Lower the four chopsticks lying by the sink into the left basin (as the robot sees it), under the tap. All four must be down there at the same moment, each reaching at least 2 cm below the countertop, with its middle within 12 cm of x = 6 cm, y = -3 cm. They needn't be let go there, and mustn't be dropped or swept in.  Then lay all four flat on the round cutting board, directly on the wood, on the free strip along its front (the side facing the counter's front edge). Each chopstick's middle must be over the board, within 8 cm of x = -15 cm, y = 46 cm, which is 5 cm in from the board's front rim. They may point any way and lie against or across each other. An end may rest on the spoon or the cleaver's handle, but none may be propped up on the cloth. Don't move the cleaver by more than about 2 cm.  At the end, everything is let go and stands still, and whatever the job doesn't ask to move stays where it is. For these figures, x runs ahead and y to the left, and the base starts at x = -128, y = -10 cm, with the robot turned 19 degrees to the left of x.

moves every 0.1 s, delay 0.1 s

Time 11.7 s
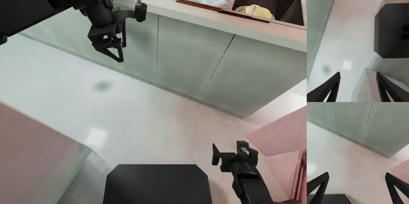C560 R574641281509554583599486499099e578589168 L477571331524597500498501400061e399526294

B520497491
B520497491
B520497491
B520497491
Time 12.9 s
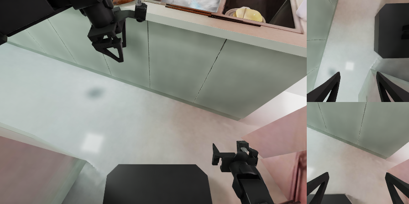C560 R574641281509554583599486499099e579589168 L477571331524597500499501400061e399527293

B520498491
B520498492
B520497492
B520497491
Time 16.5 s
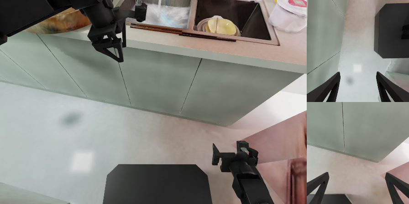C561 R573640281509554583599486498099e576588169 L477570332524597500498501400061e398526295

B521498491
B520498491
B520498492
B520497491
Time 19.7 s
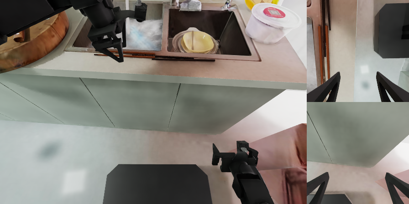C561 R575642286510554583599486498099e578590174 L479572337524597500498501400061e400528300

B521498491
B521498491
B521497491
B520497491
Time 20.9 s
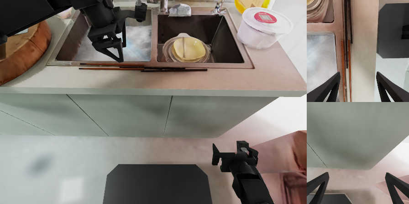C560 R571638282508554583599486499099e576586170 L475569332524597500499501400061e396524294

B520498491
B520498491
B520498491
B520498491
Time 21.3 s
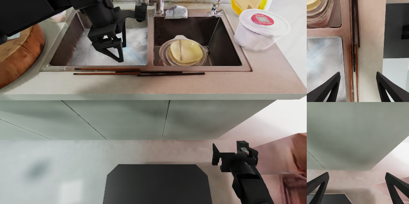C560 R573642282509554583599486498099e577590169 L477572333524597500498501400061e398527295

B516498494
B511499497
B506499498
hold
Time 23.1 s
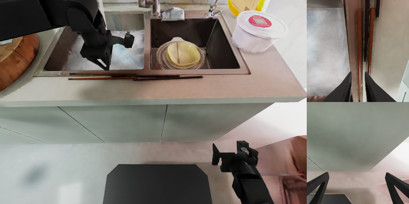C560 R573640283509554583599486499099e577588170 L460586334502600500500500400022e397518294

L491517501500499502500e503492503
L489512502501500504500
L496505502
L497507501
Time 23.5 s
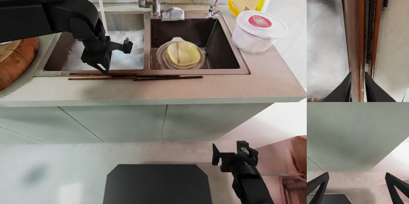C560 R573640283509554583599486499099e578588170 L458590334501600500501500400022e398517295

L498509500e504496503
L497510500e505495504
L495508501
L498507502
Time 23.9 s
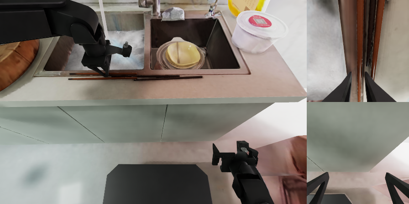C560 R573640283509554583599486499099e578588170 L457593334501600500501500400022e398516295

L498507502
L498505502
L498504502
L498504502
L498504502
L498504502
L498504502
L498504502
L498504502
L498504502
L498504502
L498504502
L498504502
L498504502
L498502502
L498501502
L498501502500500502490
L498501502500500501490
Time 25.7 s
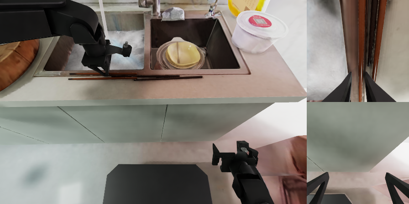C560 R573640283509554583599486499099e577588170 L457593335501600500501500400019e398516295

L499502500500500501491
L499502499
L499502498499501501492e503494502
L500502498499501501494e503494502
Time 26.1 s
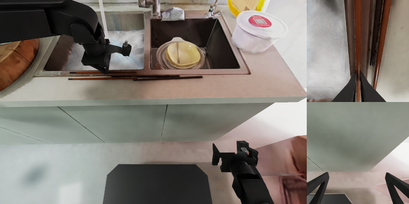C560 R573640283509554583599486499099e578588170 L456593335500600501502501400007e398516295

L499503498
L501501499
L501492499
L501482499
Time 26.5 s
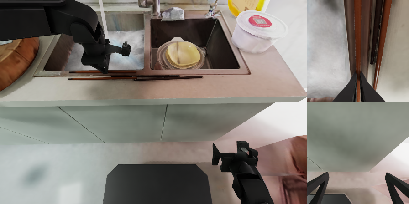C560 R573640283509554583599486499099e578588170 L456593335499600501501501400006e399514296

L502475500
L502471502
L501481500
L501490500e499489498
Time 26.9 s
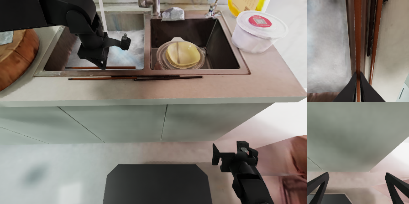C560 R573640283509554583599486499099e578588170 L456587335498600499502499400006e399510295

L502495499e500491499
L500494499
L501495498
L501495498
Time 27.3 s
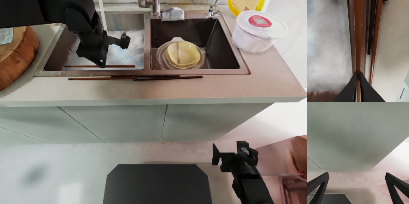C560 R573640283509554583599486499099e577588170 L456586335498600500501500400006e399509295

L501496499
L500498499
hold
hold
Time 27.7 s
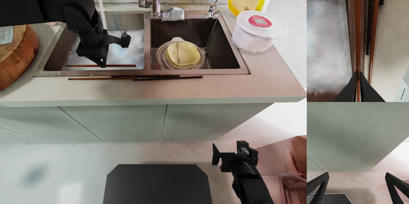C560 R573640283509554583599486499099e578588170 L457585335499600500500500400006e399508295

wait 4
L495501493
L491502486
L485506476500499500496
L483509472
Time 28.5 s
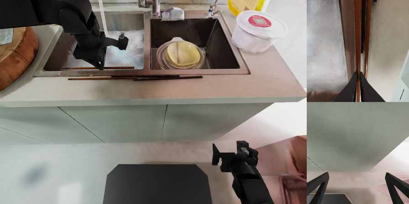C560 R573640283509554583599486499099e578588170 L455585331500600500502500400006e396508293

L489507480
L496512489
L499517495
L499514496e502503503
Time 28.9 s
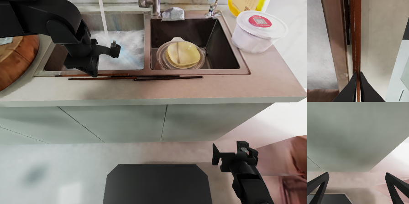C560 R573640283509554583599486499099e577588170 L451588326500600501503501400006e391509288

L499507497e502499502
L500503500500501501540
L502499502502501500540
L501500502501501501537
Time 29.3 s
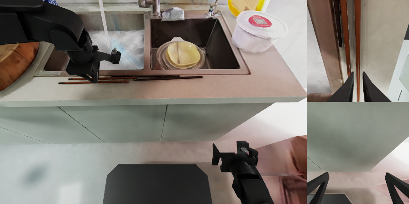C560 R573640283509554583599486499099e577588170 L451591324500600499503499400025e391510289

L501500502501501501517
L501500502501500500505
hold
hold
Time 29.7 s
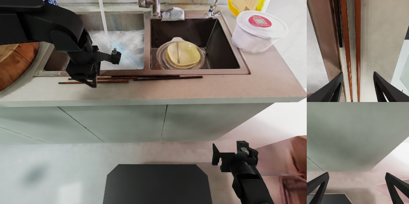C560 R573640283509554583599486499099e577588170 L450591324500600500502500400051e391510289

hold
L506499504
L512499507
L512499505
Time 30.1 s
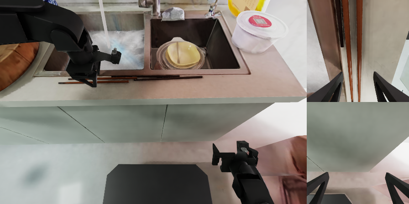C560 R573640283509554583599486499099e577588170 L451591325499600500503500400051e392510289

L513500505
L511501505
L512502506
L510501504
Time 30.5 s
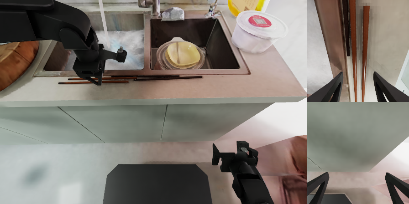C560 R573640283509554583599486499099e577588170 L454591327499600501502501400051e394510292

L506503503
L504506501
L504509500
L503508501
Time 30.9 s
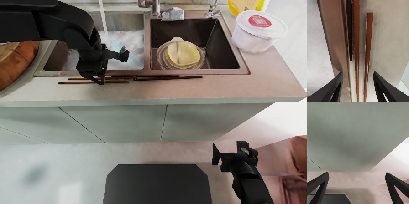C560 R573640283509554583599486499099e577588170 L456592327499600501502501400051e396510293

L503505501
L502503501
L502502501
L503502501
L502502501
L502502501
L502502501
L502502500
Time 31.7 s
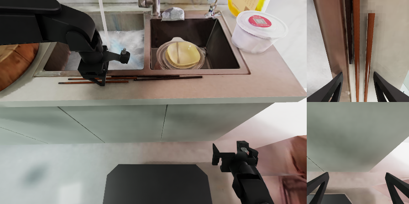C560 R573640283509554583599486499099e578588170 L456593328499600501502501400051e396511293

L502501500
L502501500
L502502500
L502502500
L501502500
L502501500
L502502500
L502502500
L502501500500500500489
L501501500500500500489
L500502500500500500482
L499502501500500500488
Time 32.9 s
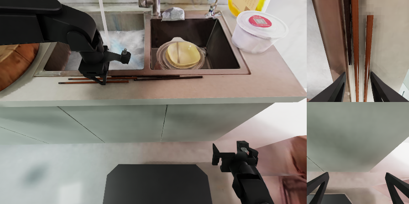C560 R573640283509554583599486499099e577588170 L456594327499600500502500400041e396511293

L498501500500499500487
L498499499500499500494
L498499499500499501491
L497499499500499500494
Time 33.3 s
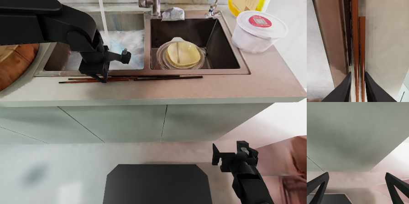C560 R573640283509554583599486499099e577588170 L457594328500600501502501400021e396511293

L498499498499500500492
L497499498499500500495
L498499499500500500495
L497499499500500500495
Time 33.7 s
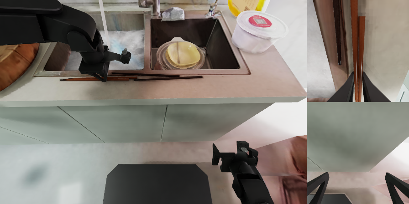C560 R573640283509554583599486499099e577588170 L457593328499600501502501400013e396511293

L497499499499500500488
L498499499500500500488
L499489500500499500489
L500480500
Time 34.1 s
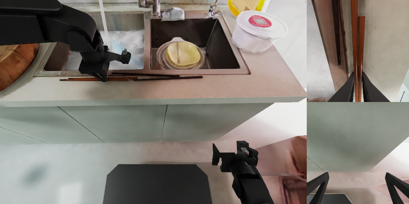C560 R573640283509554583599486499099e577588170 L457593327500600501502501400013e396511293

L500475501
L500474500
L499484499
L499492500
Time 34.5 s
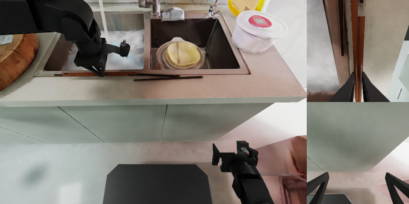C560 R573640283509554583599486499099e577588170 L457586327499600499502499400013e396507293

L499497499
L499497499
L499497499
L499497499
L500498500
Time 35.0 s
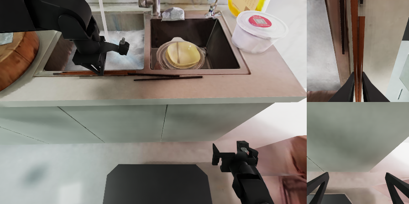C560 R573640283509554583599486499099e577588170 L456585327499600500502500400012e396507292

hold
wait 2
L510500499
L520500498
L532501496
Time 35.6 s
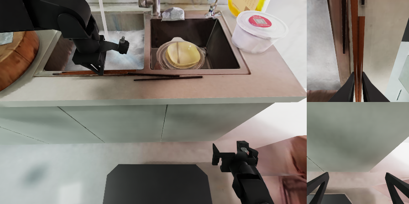C560 R573640283509554583599486499099e577588170 L457585327499600500505500400012e396507293

L543503494
L542503493499503500490
L539504492e530495520
L539506493499501500490e532495520
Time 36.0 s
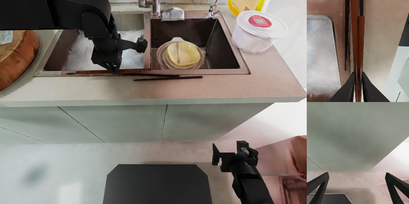C560 R573640283509554583599486499099e577588170 L470584327500600501506501400012e404506299

L539506492
L540504493
L540504493500501500490
L540505493
